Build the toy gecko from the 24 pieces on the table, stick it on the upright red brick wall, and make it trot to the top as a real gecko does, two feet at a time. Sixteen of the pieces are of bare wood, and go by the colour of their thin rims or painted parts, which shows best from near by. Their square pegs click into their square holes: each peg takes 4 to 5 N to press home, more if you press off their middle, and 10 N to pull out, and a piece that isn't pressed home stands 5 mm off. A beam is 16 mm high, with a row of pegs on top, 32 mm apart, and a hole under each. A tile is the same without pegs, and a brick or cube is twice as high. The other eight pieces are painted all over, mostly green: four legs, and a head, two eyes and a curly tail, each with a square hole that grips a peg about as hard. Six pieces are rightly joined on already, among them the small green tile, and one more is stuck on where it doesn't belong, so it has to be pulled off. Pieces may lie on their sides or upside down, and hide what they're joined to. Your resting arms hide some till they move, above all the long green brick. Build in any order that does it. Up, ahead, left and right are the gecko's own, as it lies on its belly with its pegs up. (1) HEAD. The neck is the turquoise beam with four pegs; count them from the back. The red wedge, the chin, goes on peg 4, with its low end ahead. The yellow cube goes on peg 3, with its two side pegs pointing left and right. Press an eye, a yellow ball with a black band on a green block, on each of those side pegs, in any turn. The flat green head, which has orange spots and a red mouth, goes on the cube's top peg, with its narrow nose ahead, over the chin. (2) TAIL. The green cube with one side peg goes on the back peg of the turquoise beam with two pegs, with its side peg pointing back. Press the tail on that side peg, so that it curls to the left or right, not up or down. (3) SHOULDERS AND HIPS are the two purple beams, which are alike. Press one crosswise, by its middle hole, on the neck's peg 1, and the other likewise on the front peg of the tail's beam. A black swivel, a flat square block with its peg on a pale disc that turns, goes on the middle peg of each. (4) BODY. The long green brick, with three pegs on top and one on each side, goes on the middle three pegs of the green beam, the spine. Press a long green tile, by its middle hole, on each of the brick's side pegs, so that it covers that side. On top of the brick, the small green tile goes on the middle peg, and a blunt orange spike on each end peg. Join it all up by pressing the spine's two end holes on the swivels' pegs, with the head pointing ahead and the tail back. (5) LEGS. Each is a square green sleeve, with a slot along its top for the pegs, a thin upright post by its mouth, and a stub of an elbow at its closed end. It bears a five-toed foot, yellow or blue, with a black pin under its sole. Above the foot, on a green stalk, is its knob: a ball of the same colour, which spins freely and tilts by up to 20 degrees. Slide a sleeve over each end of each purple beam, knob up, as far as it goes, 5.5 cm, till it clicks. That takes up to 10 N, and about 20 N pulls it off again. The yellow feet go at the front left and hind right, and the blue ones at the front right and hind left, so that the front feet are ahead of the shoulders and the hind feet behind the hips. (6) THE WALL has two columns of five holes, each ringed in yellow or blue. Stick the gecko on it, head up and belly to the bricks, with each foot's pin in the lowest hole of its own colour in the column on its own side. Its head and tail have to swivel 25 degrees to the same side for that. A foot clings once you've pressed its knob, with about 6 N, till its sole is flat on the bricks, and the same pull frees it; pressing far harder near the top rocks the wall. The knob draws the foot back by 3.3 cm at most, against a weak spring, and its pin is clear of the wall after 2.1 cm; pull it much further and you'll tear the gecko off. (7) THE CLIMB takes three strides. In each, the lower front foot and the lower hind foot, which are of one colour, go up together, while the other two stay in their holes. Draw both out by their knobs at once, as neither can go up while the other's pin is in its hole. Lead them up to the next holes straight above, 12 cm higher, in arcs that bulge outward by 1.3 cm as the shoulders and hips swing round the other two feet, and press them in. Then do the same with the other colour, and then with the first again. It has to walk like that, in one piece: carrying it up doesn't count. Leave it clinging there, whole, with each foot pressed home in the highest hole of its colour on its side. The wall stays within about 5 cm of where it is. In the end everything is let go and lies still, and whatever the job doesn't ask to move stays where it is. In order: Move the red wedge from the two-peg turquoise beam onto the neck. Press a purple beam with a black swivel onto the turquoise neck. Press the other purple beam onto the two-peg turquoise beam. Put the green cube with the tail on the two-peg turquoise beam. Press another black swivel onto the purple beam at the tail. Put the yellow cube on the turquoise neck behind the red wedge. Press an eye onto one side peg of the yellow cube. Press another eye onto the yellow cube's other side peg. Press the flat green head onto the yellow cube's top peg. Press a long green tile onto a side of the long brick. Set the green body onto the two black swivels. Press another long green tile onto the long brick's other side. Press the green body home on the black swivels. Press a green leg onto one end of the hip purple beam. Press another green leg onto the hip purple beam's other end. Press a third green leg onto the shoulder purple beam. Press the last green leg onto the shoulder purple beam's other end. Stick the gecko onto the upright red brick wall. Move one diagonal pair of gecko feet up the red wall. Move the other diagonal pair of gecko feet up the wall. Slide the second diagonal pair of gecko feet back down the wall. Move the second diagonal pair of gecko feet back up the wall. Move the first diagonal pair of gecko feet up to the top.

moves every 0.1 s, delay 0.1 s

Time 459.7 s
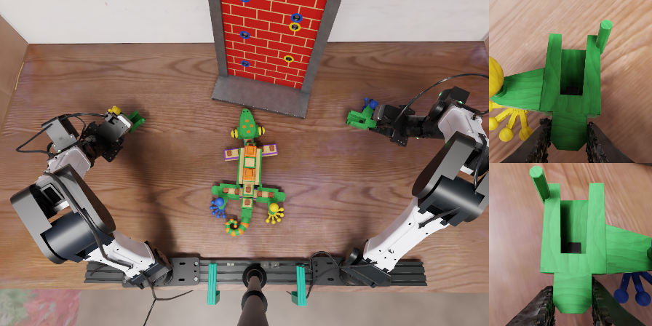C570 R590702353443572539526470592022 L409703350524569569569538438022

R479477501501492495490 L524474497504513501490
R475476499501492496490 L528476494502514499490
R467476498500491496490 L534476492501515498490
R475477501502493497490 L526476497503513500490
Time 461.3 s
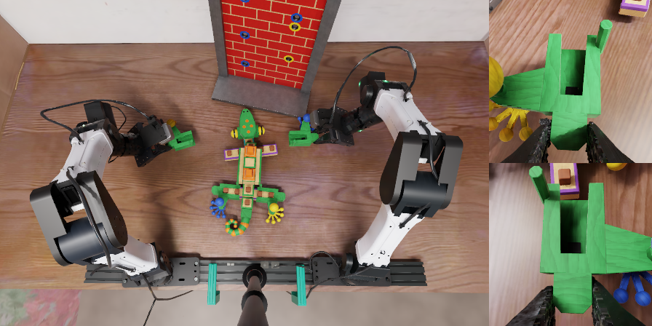C570 R547701341436577496491498600022 L446698337558575532536512407022

R491518505 L538500489496517492490
R497515506 L532502491497514493490
R497518499 L528509493498514493490
R498518499 L524512494497513493490
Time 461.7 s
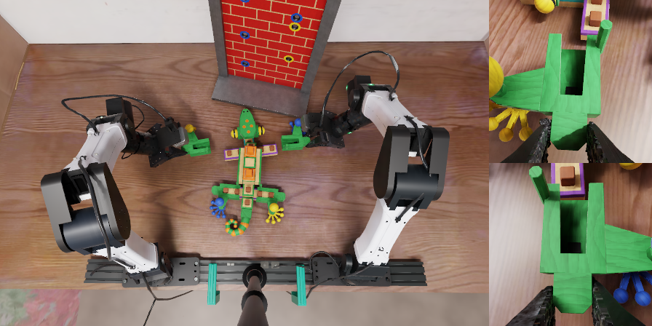C570 R543707341437577494489499599022 L458701334566573517521504402022

R498514499 L519511495497511493490
R498512499 L513510497500507494490
R498511500 L508508500503504495490
R498510500 L508510500503502496490
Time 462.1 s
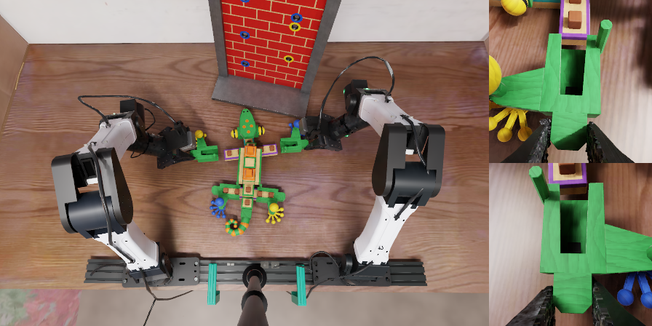C570 R543711341437577494489499599022 L461706333569572509513499401022

R498508499 L507508496501502496490
R499505499 L507509491498501496490
R499503499 L507510489497501496490
R499503500 L507511489497501496490
